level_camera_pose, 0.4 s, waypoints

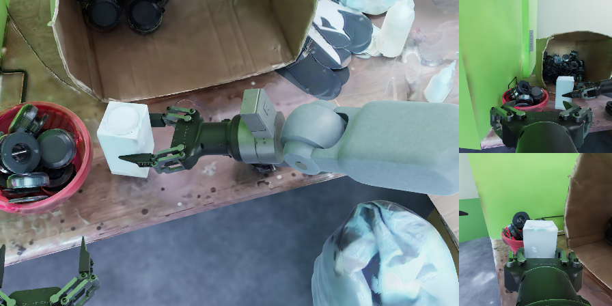R -155 863 462, -94 30 14, 16 6 98, 61. L -247 800 277, -10 24 96, 99 -1 11, 103. Camera 953, 0 89 45, 100 0 0
R461716365406530514516506598061 L438700319490524596599499511103

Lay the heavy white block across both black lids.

R478710367425566504501495600040
